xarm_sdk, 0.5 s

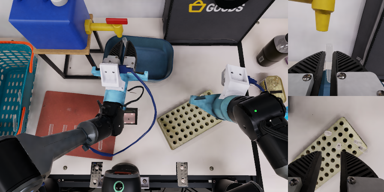R 251 -223 281, 30 0 -95, -20 -98 -6, 29. L 427 34 307, 99 -15 -1, -15 -98 12, 9. Camera 112 -23 849, 28 0 -96, 0 -100 0
right.set_servo_cartesian([250.8, -222.6, 280.7, -176.1, -17.3, -12.7])
right.set_gripper_position(253)
left.set_servo_cartesian([426.7, 33.8, 307.1, 94.8, -83.2, 76.7])
left.set_gripper_position(78)

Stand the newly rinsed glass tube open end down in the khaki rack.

right.set_servo_cartesian([231.4, -180.4, 351.3, -177.4, -34.2, 18.9])
right.set_gripper_position(265)
left.set_servo_cartesian([418.5, -23.6, 308.0, 97.6, -20.9, 74.1])
left.set_gripper_position(0)
